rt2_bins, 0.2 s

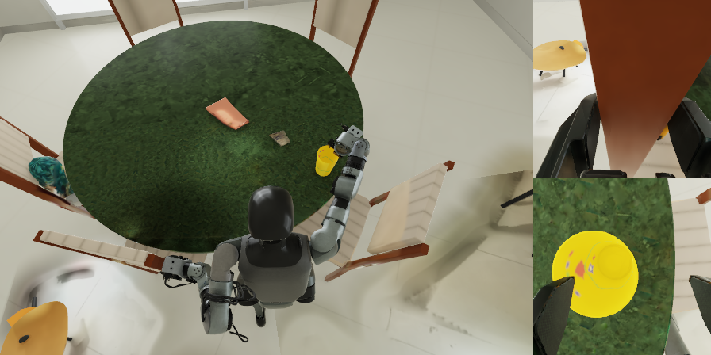R 398 -256 178, 37 -14 -92, -64 -76 -14, 81. L -8 405 47, 19 92 -35, 98 -18 6, 44. Camera -175 7 1029, 48 3 -88, 1 -100 -2

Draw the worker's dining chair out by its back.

0 128 128 128 128 128 128 0 122 135 128 128 128 124 255
